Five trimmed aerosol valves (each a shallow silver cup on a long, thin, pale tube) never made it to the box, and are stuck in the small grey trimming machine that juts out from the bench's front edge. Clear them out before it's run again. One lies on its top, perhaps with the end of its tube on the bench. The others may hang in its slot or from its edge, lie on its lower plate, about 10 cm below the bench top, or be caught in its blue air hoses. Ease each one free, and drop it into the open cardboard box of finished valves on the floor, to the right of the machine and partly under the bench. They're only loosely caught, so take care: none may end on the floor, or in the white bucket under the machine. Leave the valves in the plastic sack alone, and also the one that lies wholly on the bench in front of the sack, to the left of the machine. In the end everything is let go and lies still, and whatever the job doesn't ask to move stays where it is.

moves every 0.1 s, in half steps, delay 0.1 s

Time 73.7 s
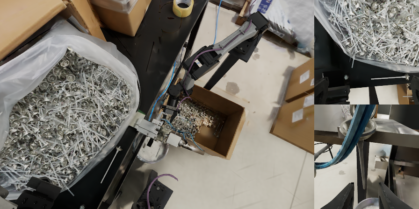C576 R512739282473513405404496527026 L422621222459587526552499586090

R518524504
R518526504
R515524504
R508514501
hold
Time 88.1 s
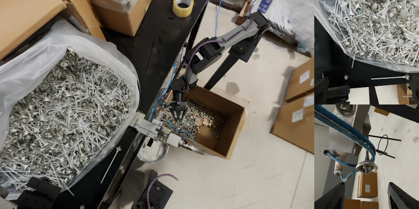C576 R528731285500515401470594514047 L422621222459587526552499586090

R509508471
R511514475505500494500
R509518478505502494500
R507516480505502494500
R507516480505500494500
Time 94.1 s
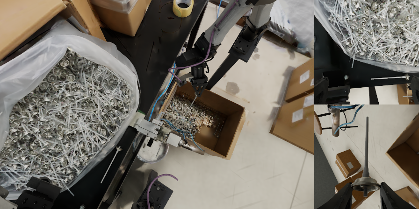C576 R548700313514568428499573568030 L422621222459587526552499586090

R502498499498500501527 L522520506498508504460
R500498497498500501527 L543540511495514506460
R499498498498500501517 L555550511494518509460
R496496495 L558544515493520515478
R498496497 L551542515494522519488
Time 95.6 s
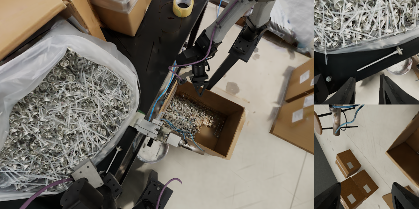C576 R548697315513568428499573569056 L454646230458584534579516559030

R506488562524498502500 L531534502495500514500
R514498574530498500500 L534536502496500515500
R519496590536498501500 L551552505495508516500
R517496574530496503500 L530536498498500514500
R525502578533496501500 L526536495498496514500
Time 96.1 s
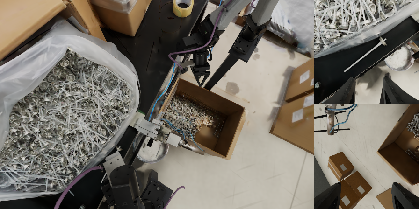C576 R548690326510575435498565576056 L466655234459583537587523544030

R533506585536496498500 L530538498496496515500
R535506598539496499500 L547552500495504516500
R532506584533496498500 L528542494493498515500
R533508582533496498500 L524540495497494517500
R537508587536496496500 L526540498500498517500
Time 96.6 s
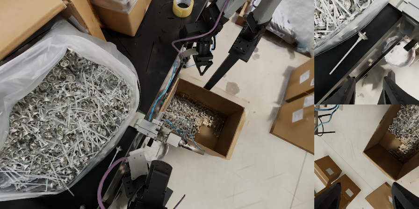C576 R549687338506584446495554584056 L477663235459583538590529533030

R538504599539496496500 L541552502499506518500
R533504582532496496500 L525540504501500514500
R534504580532494496500 L526538508505500514500
R539506580534494495500 L532542514505504514500
R538502589535496494500 L544552512502514516500
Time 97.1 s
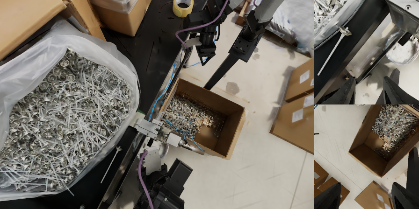C576 R551685351503591459494541591056 L487673237456582538590537525030

R533504572530496493500 L530542510502508513500
R529508550524496492500 L529542513505508511500
R528512532517494490500 L535546517507512510500
R524512522513496491500 L541560515503518515500
R521510519511496492500 L527546513502512513500
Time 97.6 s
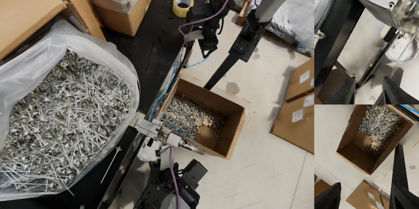C576 R553684359502595469493531595056 L497684238455581539589543513030

R520510517510496493500 L526548515505512511500
R519510516508498491500 L527552517505514511500
R517508513507498492500 L533566515502520516500
R512506509504498495500 L521550512502516513500
R506504505 L519550516503518510500
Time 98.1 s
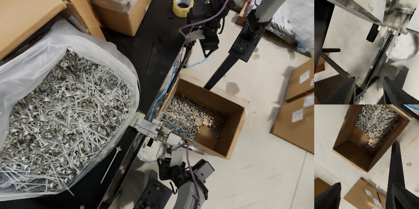C576 R555685361505596472492528596056 L504697239454579540587549502030

R504504502 L519550519504518509500
L513556515502520513500
L509550513501520514500
L508528514503516510500
L502520516504512509500
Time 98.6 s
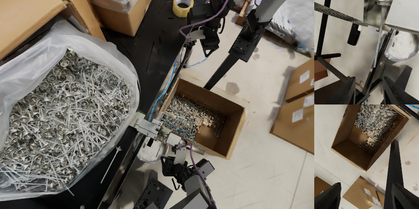C576 R556685361506596473492527596056 L507708241455579542585552493030

L498516514504510509500
L492518513504510512500
L488516511504510512500
L487512509504508512500
L486510508504508512500
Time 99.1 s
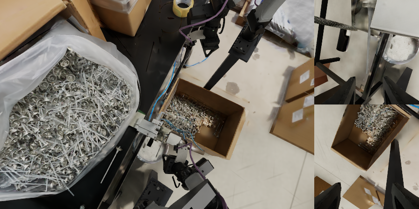C576 R556686361506596473492527596056 L509713242458579545585552489030

L482512506502506513500
L479510505502506513500
L478504504502504513500
L478498504502502513500
L476496501502502513500
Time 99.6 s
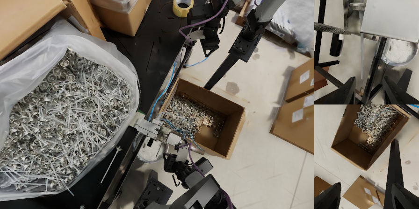C576 R556686361506596473492527596056 L511717244460579547585552486029

L474496499501502514500
L474496499501502514500
L473496497501500514500
L475496496499500513500
L482496496500500510500
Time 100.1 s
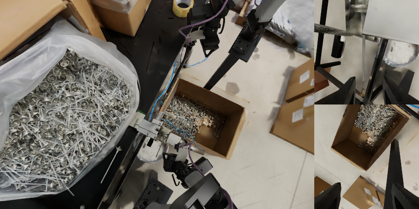C576 R556686361506596473492527596056 L510717244458577547583554486029

L486496495498500507500
L491498494
L495500496
hold
hold
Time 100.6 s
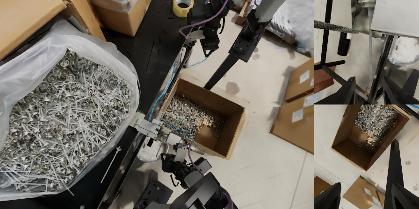C576 R556686361506596473492528596056 L507716244455576547581557486029

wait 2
L492518509
L481534519
L483534517
L492532523505502496500
L505526531507506492500
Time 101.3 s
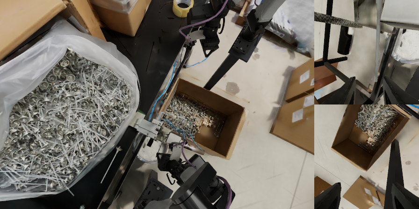C576 R556686361506596473492528596056 L502720244452576544580559486029

L504526532508504491500
L501522529507504492500
L508514524508504494500
L511512522508504494500
L510512520506502495500
